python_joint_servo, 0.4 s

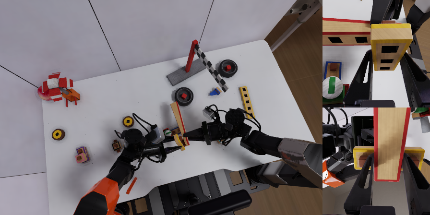R joints 35 94 -33 -40 43 90, 230 -26 143, 14 95 -29, -35 -23 -91, 31. L joints -36 99 -36 -38 -56 3, 216 12 140, -7 -96 -26, -93 -2 36, 31. Camera 177 86 823, 27 -7 -96, -26 -97 0
right.servo_j([0.610, 1.635, -0.568, -0.703, 0.758, 1.578])
right.gripper.move(0.031)
left.servo_j([-0.628, 1.732, -0.626, -0.666, -0.969, 0.057])
left.gripper.move(0.031)

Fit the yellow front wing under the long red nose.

right.servo_j([0.623, 1.653, -0.573, -0.717, 0.754, 1.581])
right.gripper.move(0.000)
left.servo_j([-0.627, 1.734, -0.630, -0.664, -0.972, 0.060])
left.gripper.move(0.000)
